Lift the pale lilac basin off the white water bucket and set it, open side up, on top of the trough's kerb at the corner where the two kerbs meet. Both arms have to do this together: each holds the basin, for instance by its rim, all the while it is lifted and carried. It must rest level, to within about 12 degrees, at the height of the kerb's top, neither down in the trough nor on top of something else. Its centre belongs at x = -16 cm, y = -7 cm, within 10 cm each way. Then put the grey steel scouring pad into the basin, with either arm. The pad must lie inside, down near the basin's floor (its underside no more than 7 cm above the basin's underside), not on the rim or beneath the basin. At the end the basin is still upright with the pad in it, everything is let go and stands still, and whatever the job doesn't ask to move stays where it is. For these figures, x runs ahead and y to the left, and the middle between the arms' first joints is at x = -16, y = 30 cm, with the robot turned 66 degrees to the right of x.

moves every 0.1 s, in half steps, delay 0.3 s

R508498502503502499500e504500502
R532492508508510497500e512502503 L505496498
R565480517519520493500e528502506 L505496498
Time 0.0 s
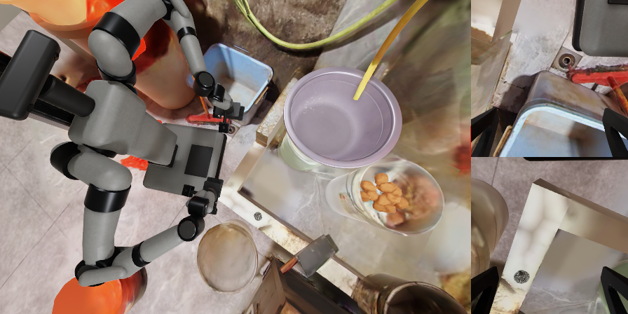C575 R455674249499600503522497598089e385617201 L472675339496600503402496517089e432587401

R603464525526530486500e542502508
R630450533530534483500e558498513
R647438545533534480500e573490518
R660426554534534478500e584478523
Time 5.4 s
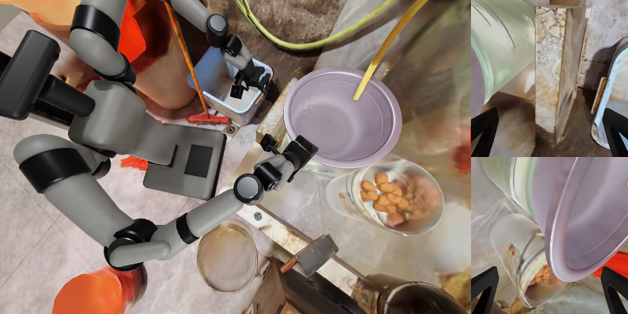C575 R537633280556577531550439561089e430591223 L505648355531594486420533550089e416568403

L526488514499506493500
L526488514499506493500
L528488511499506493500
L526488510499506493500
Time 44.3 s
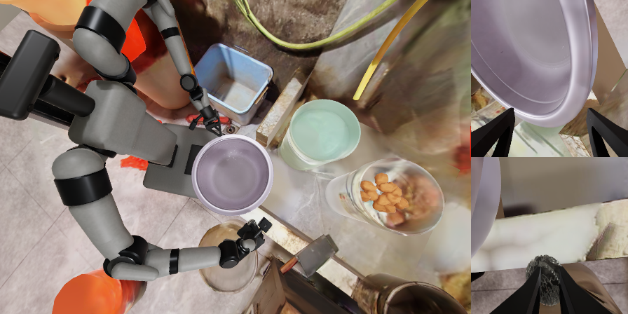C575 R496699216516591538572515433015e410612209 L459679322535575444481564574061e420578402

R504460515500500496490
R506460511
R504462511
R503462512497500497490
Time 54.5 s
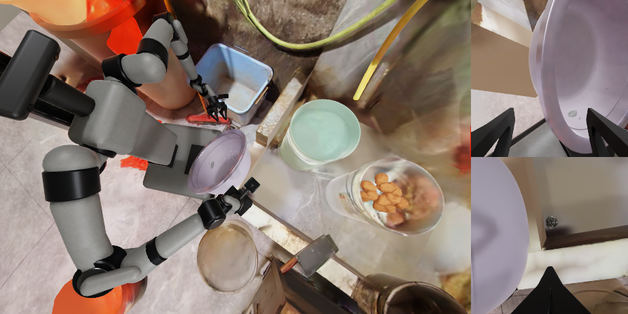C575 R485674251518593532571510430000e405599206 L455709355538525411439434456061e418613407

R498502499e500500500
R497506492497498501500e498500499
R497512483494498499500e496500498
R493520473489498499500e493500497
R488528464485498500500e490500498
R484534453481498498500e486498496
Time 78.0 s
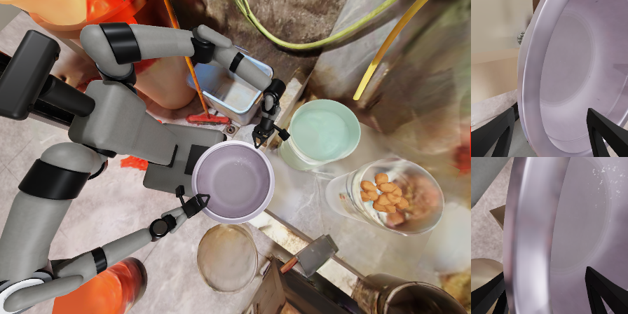C575 R438693245539584539573446542061e377581205 L505682306471574439455433441061e459601368

L498496499
hold
hold
hold
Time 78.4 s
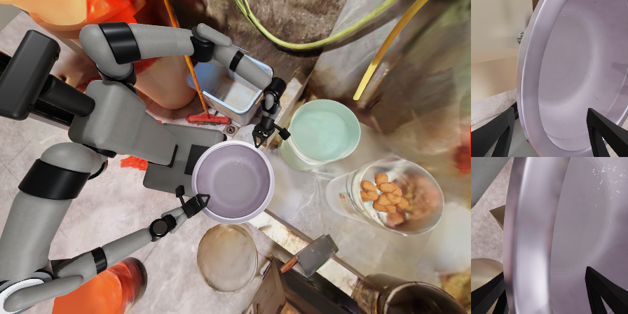C575 R438693245539584539573446542061e377581205 L505681306471574439455433441061e459600368

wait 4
L500502504503502499500e500498500
L500508513506504496500e499498502
L503518528513508491500e498494505
L508528545521512483500e495492511
L513532559526518477500e493490515
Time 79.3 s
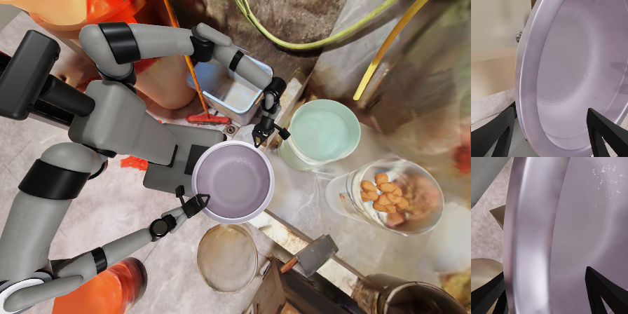C575 R438693245539584539573446542061e377581205 L505681307470574439455433441061e459600368

L518534570531522470500e492486518
L522534581533524467500e489482519
L526530587536528464500e487480523
L530522593538534460500e487480525
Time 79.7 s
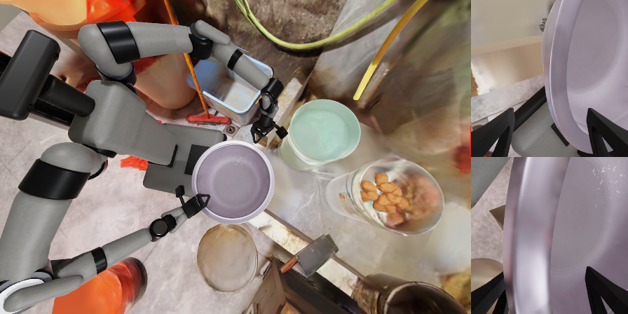C575 R438693245539584539573446542061e377581205 L505686316473584453442447438061e458598370

L534514590538538460500e484478526
L535506587536542459500e482478525
L536498580535546457500e479476528
L530492569533548458500e478476529
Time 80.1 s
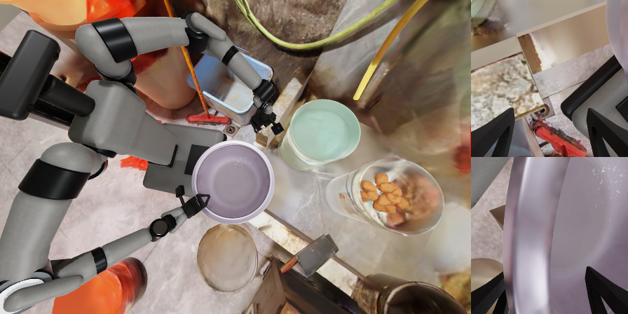C575 R438693245539584539573446542061e377581205 L509692333488598481419480444061e455595374

L523486555529552461500e476476529
L516482538526556463500e474474528
L507478523523558464500e471474529
L493478506517560468500e470474528
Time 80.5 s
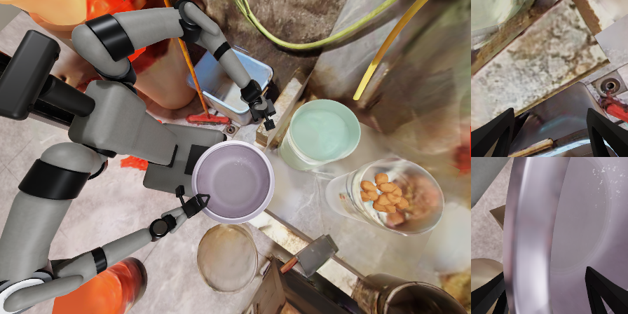C575 R438693245539584539573446542061e377581205 L514693348515599505404515475061e451590380

L478480490512560473500e467474529
L464480477509560476500e466476526
L450480464504560477500e466476526
L434482457499558482500e464476525
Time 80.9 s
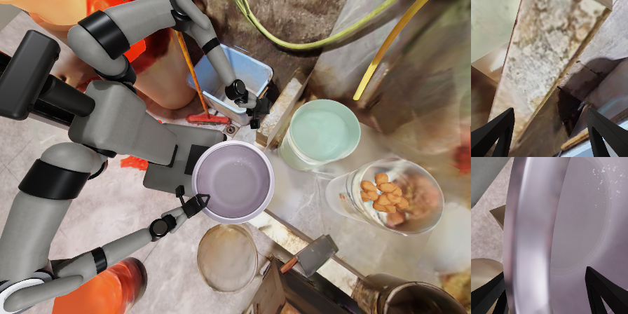C575 R438693245539584539573446542061e377581205 L512690351539592508409537519061e445585386

L426482451496556485500e463478523
L417480446492552488500e464480521
L409478443489550491500e464480521
L407476444486546492500e465482519
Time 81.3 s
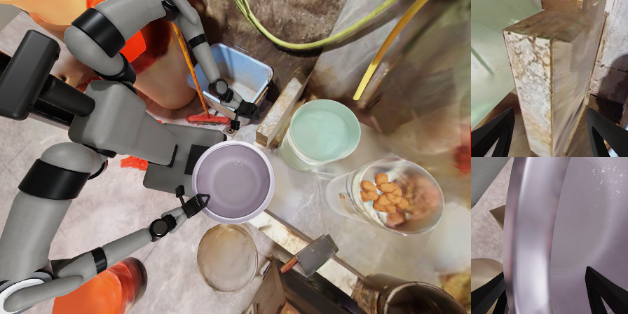C575 R438693245539584539573446542061e377581205 L499688344551586490431547555061e438580391

L409474445485542493500e467484515
L411474448486538496500e469486514
L417474451486534496500e473488512
L427474458486528496500e475490511
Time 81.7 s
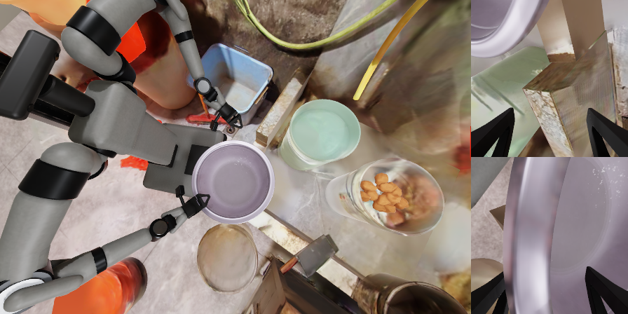C575 R438693245539584539573446542062e377581205 L479684333548581467456555571061e431577395

L435476464488524497500e479492508
L450478470490520498500e481492507
L463482479492516498500e487494505
L480488486495510498500e492496503
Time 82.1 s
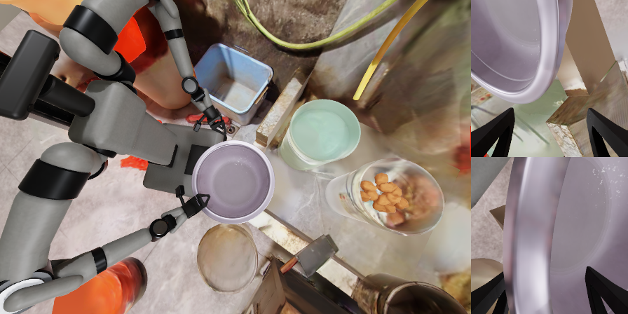C575 R438693245539584539573446542061e377581205 L462680324540577451472561574061e426574397

L493494492497504497500e497500501
L498496495
L500496496
L499496497
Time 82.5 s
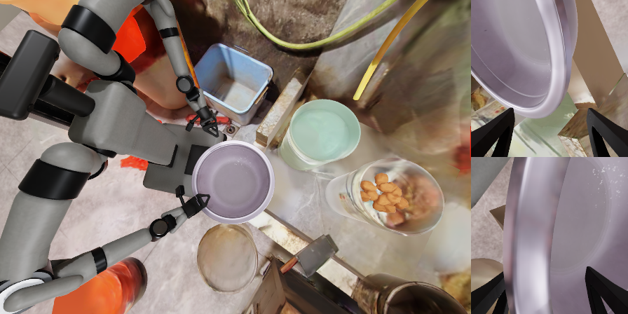C575 R438693245539584539573446542062e377581205 L455677321536575445478564574061e423573398

L499498497
hold
hold
hold
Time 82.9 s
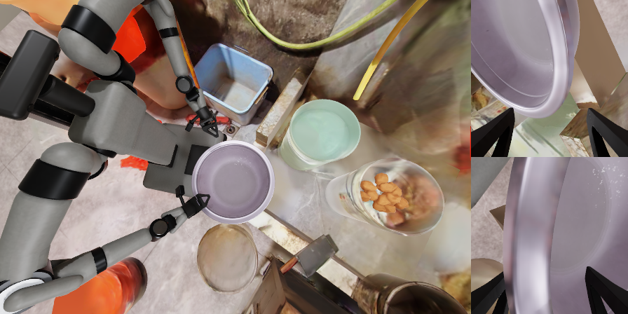C575 R438693245539584539573446542061e377581205 L455677320536575444479565573061e423573398

R500500500495502498509 L505510494500502500509
R498500499491504496509 L507520490498502499509
R497500503492504494506 L506528487499500502505
R498500499492504494500 L509528484e517540506
R497500497492504494500 L507528484e513544510
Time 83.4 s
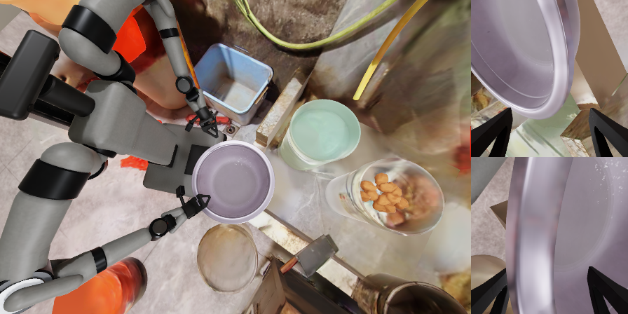C575 R438694244541584536573446542067e377581205 L455678320536574444480565573067e424575398

R497498501492506494500 L500534496501500503500
R497498501494504495500 L496526500
R497500501493502497500 L507524494
R499500497492504494500 L509522484
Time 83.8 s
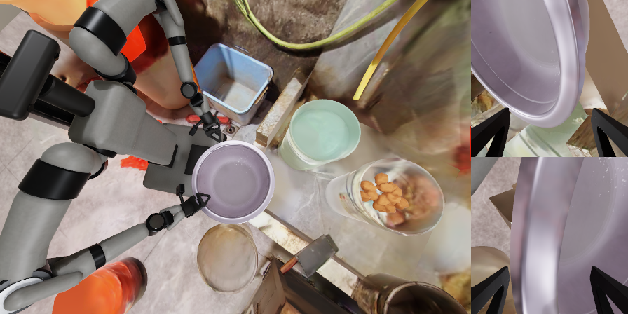C575 R438694244545584529572446543070e376581205 L457682316536573442481567572069e428581398

R497500501492506494500 L510528483e516538499
R495500502492504494500 L507528484e513538501
R498498504494504495500 L504530491
R499500502494504495500 L502528495
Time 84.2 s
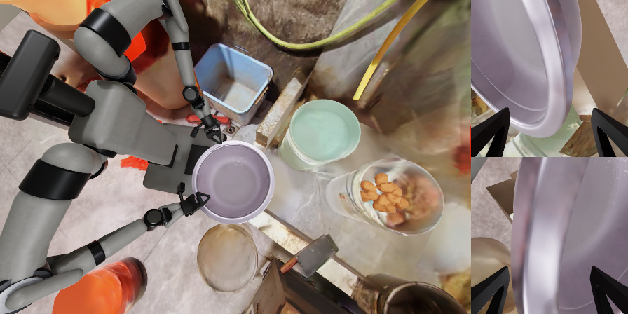C575 R438694243550584523572446544070e376581206 L458686315535573442481566572069e431586397

R498500504494502495500 L502524490
R498500504495502498482 L510518487500500500483
R501498507497502497482 L509518491500498500483
R502500505497502497491 L507516490500498500491
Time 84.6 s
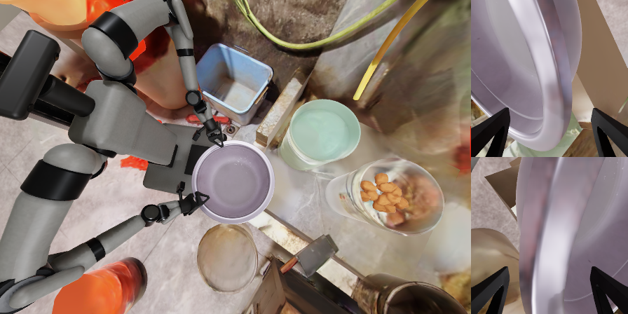C575 R437694242553583516571446545070e375582206 L458691312535574442480566572069e434591397

R498502505496502498500 L507514490
R499500506496500498500 L509512491
R499500506496500498500 L508512493
R500502504496502498500 L505512494
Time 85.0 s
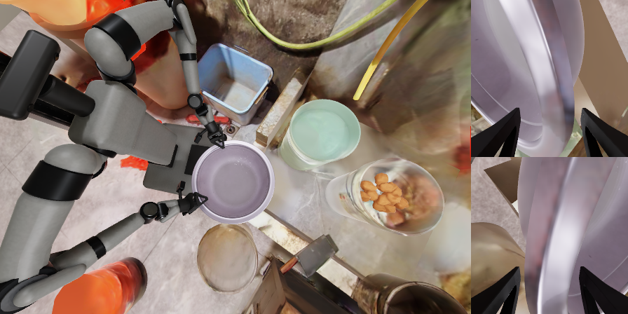C575 R437694242556582512571446545051e376582205 L460694310535573442481567572051e436595396

R498502508 L504512495
R498500508498500499500 L506512496
R498500504496502498500 L507512494
R498502504 L507510494
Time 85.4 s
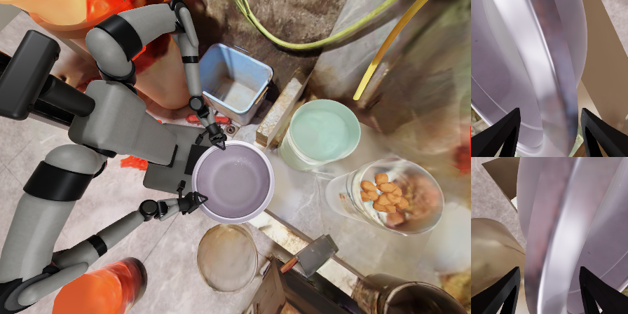C575 R437694242557581509570445545051e376583205 L460695309535573441482567572051e437597395

R498502504496500498500 L505512494
L506512496
R499500502497502497500 L506512496
R500500500495504496500 L507512494
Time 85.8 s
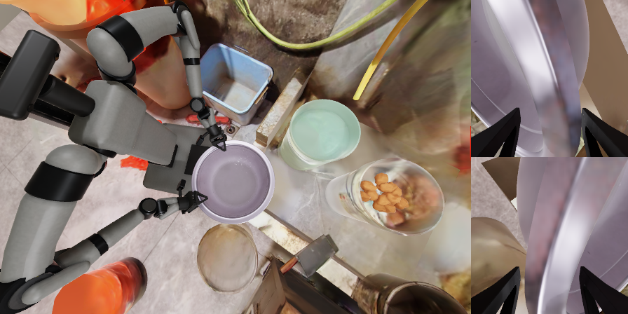C575 R437694243558581508570445546051e376584205 L461696308535573441482567572051e438598394

L507512494
L503510497
R501498498498500499460 L503506499502498501460
R501498498498500499460 L504504502502498501460
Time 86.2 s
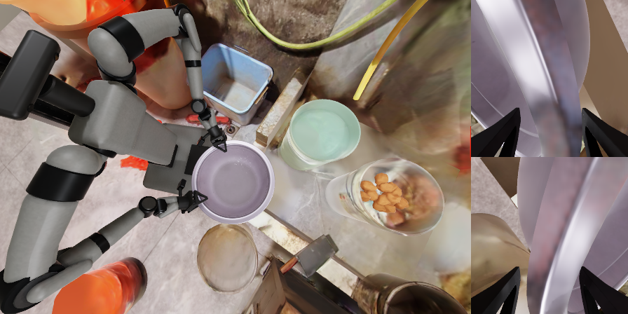C575 R437694243559580505570445546051e377585205 L462698307535573441482567572051e439600393

R501500498498502499464 L502504501502500501463
R499500497498502499484 L502504501502500501483
R499502497498500499486 L503502499500500500486
R499502497498500499486 L503502499500500500486
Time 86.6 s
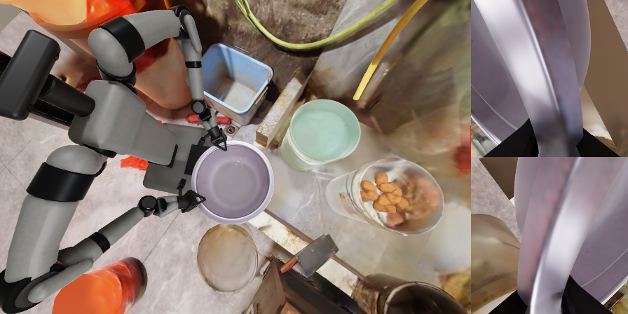C575 R437694243560580505570445546016e377585205 L462699307535573442481567572016e439601393

R499502497500500500486 L503502497500500500486
L503500497
L503500497
L503500497
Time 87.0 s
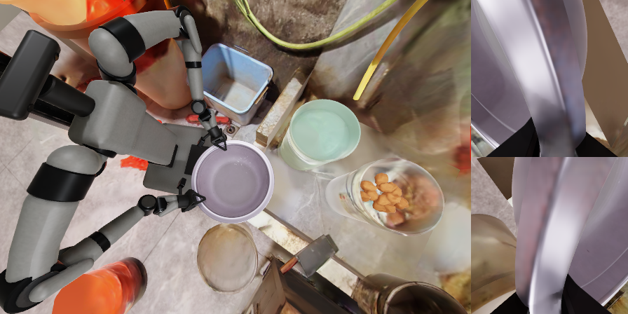C575 R437693244560580505570445546015e377586205 L461700307535574442480566572015e439601393

L503500497
L503500497
L503500497
hold
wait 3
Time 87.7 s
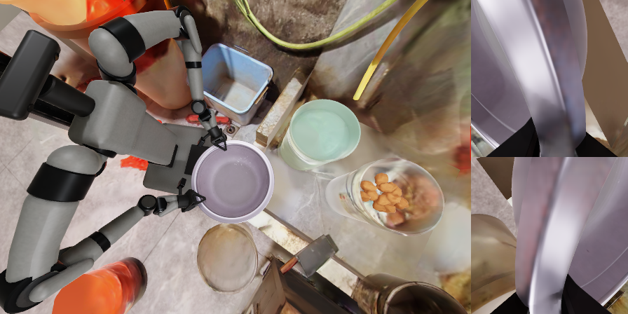C575 R437694244560579505569444546015e377585205 L461700307535574442480566572015e439601393

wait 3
R500488500 L503488499
R498476499 L503476499
R499468502 L504466500
R503466503 L507466499
R506466505 L508466502
R505464504 L504464500
R505462504 L508462502
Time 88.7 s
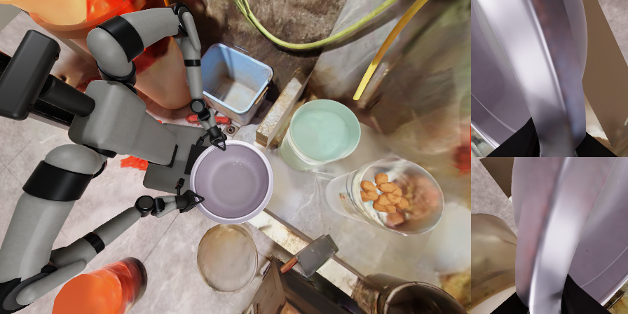C575 R436690243560580505570445545015e374582206 L461697307534574442479566573015e439598393

R505464504 L508462502
R505476504 L507476503
R504488506 L505488502
R505492504 L506492501
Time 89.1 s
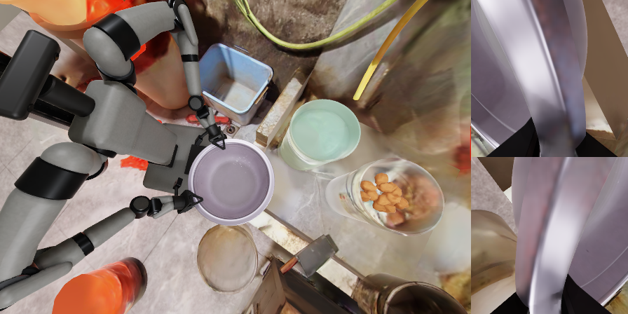C575 R436685243560580505570445545015e371577207 L461691306534574442479566572015e437594394

R505492504 L506492501
R504492506 L505492502
R505492504 L506492501
R503494503 L504494500
R503496503 L504496500
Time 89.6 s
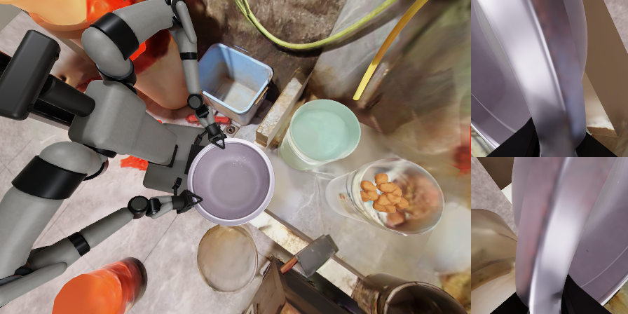C575 R436683243560580505570445545015e369576208 L461690307534574442479566573015e437593395

R503498503 L504496500
L503498499
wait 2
R502488501 L503486499
R504478500 L504474500
R503474497 L504468500
R501474498 L501470498
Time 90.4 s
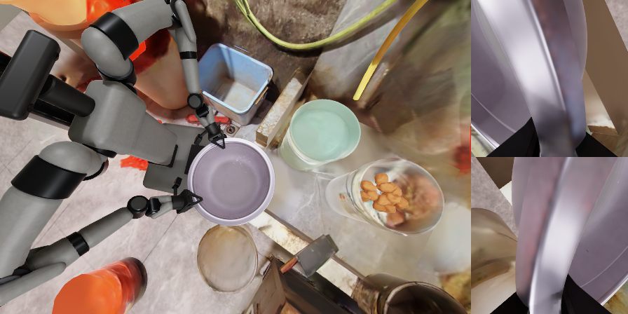C575 R437682243560580505570445546015e368575209 L461689307534574442480566572015e436592395

R501474498 L501472498502498501490
R502474496500498500490 L501470498
R502476496 L500470500
R501480498 L502474501
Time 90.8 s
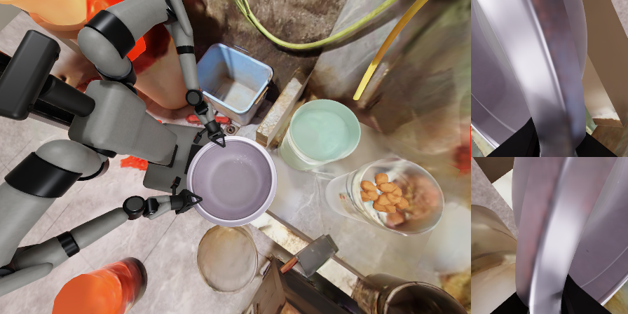C575 R438677243561579505569444546015e364571211 L463683307535574442480566572015e434588396

R505480498 L504476502
R509478500502496501490 L504474500503498499490
R512476499 L507470499
R511476501504496500490 L507468499501496498490
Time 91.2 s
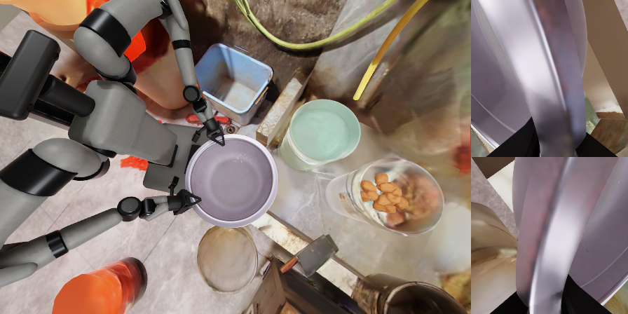C575 R439672243561579505569444546015e360568214 L463678307535574443479565573015e431584398

R512478499 L508470502
R513476500 L508470502503496499490e489470495
R514476498503498499490 L510468502e489470495
R511480496e477502512 L511472501
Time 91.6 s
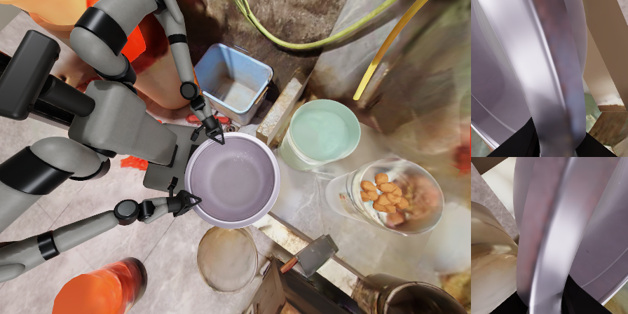C575 R440668243560579507568444547015e357566216 L464673307537575445478565573015e429580398

R512480497503498499490e481504509 L509476500501498498490
R524474500502494496490 L507476503503494499490
R530472503502494496490 L515470507501494498490
R523478504503494499490 L513472506502496501490
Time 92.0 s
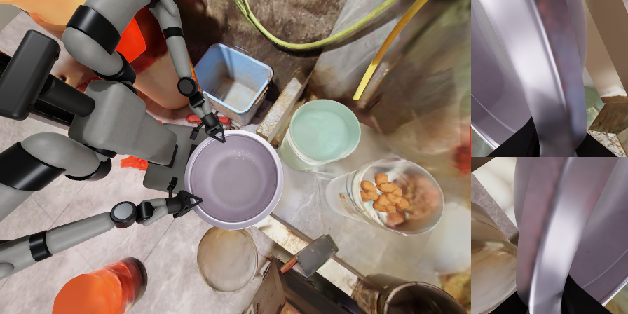C575 R443663243561579509567443547015e353565218 L465666307538576447478564574014e426575398

R520478505503494499490 L511474505502496501490
R523476504503494499490 L511472505503496499490e487474494
R523478504503496499490 L511472505503496499490e486472492
R517484501503496499490 L512478503
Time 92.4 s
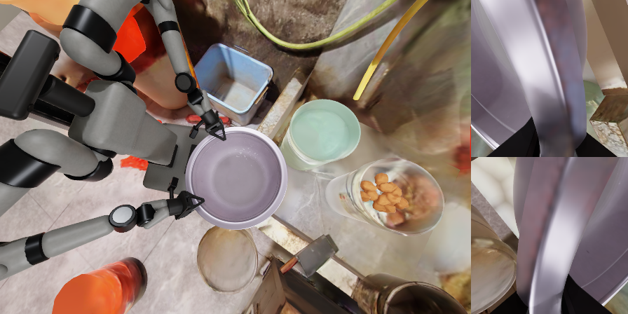C575 R447658243561578512565441548015e352565218 L468661308540576449476563574014e423572399

R518486499 L513482501500498500490
R521486503502496501490 L514482504500496500490
R526482505503494499490 L515478505501496498490
R526482505503494499490 L514480508503496499490
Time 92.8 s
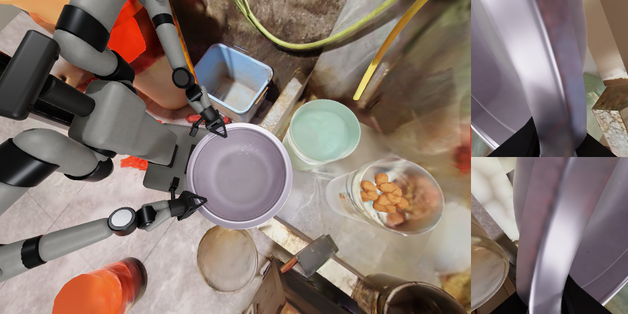C575 R450654243562577515563440549015e353564218 L470656309542576451474562574014e419568398

R525482507 L514480508502496501490
R525482507503494499490 L516480507500496500490e491480491
R526482505502494501490 L516480507500496500490e492478490
R523486504 L516482503501498498490
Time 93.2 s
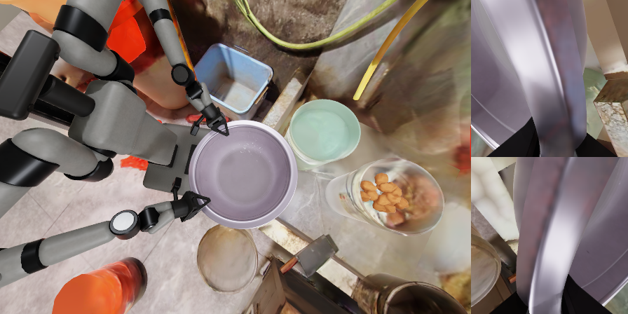C575 R455651244562577517562439550015e355564217 L473652310544576453473562574014e417566398

R523486504500496500490 L517484506501498498490
R524488505 L516488507500496500490
R528486506500496500490 L518486508
R529486509500494500490 L518486508499496502490
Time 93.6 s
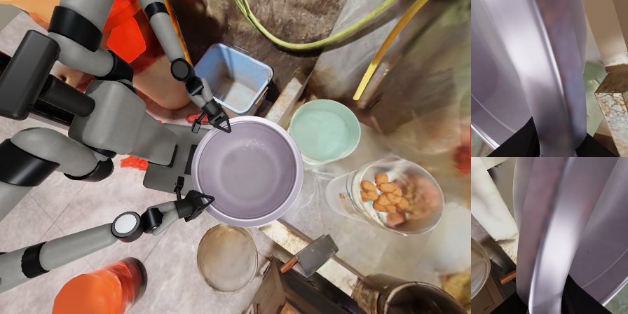C575 R459648245561577520560439551015e357564215 L475648311546576454471561573014e415563397

R527486508e528492502 L518488508e497486492
R527486508500496500490e529490504 L518486508500496500490e498486490
R535478505499494497490 L521482507
R535476505500494496490 L523480504499496497490
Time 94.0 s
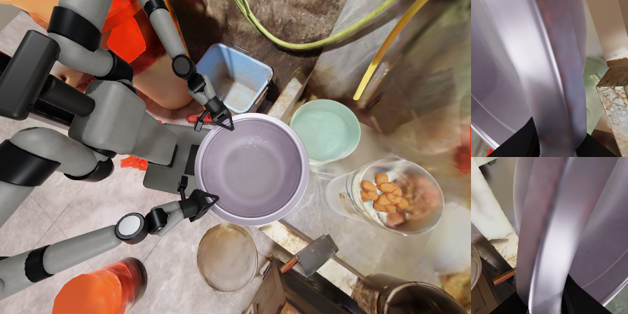C575 R464646246560577521559439553015e362564214 L479646313546577456469561573014e414562397

R527486508 L521488507
R526490510500496500490 L519492511499498502490
R532490512 L521492512500496500490
R530490512500494500490 L521492512
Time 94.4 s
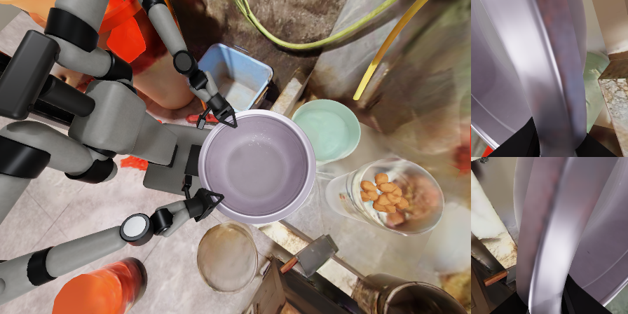C575 R469643247560577523558439554015e366563214 L482643314548577457468561572014e414560396

R527492512 L519494511499496502490
R529492513 L521492512
R529492513502496501490 L518496513501496503490
R524494511 L517496512e502492492
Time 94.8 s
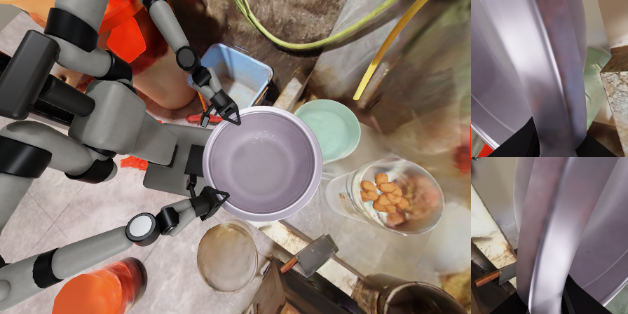C575 R475641248560576524556439555015e371563213 L486641316549576458466561571014e413560396

R524494511500496500490 L517496510e503492493
R526496510 L523498513500498500490
R530494512500496500490 L525496513
R528496511 L525496513500496500490
